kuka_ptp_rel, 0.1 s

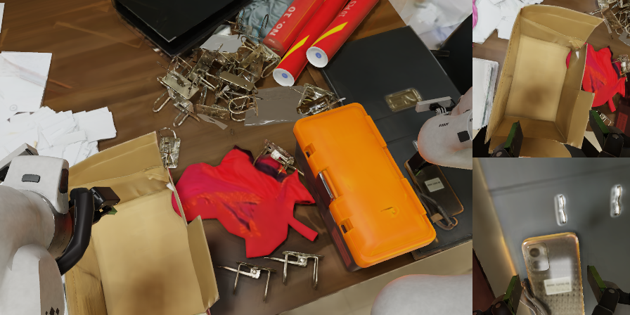R joints -60 28 15 -135 -21 162 -23, 368 -634 69, 0 0 -100, -4 -100 0, 87. L joints -4 -44 -21 -161 -22 136 -29, 360 137 381, 29 -14 -95, 35 -90 24, 88. Camera 73 -13 1049, 44 -15 -89, -33 -94 0

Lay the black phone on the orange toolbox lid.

R: PTP_REL {A1 0.18, A2 0.32, A3 -0.27, A4 0.04, A5 -0.22, A6 0.31, A7 0.15}
R: GRIP(87.4)
L: GRIP(87.2)
